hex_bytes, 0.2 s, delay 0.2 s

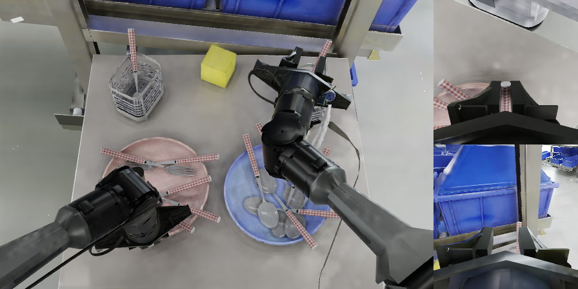R 180 631 476, 31 29 91, 93 9 -35, 32. L -94 810 207, 3 100 -2, -93 2 -36, 11. Camera 860, 3 90 44, 100 -3 0

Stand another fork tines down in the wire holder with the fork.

7B482980079677B9BCBC17D775D6ED942825721FFF
